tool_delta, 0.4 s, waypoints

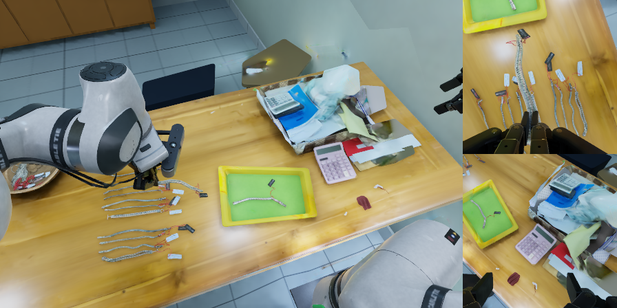R 501 469 490, -41 88 25, 54 2 84, 89. L -202 625 353, -1 100 0, -9 0 -100, 7. Camera 862, 0 82 57, 100 0 0

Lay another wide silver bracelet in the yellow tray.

R500500500500500500500 L627406516500500507493
